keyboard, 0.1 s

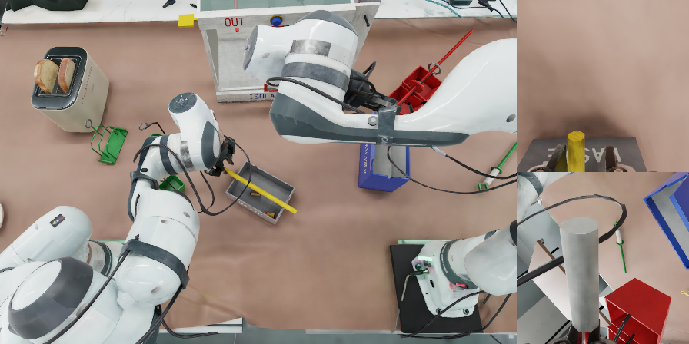R 279 579 346, 85 52 0, -39 64 66, 6. L -114 945 352, 18 98 -8, 49 -2 87, 30. Camera 1037, -1 94 33, 100 1 0

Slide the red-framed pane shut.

R> d4 w4 i1 e4 x6 L> a1 r15 w1
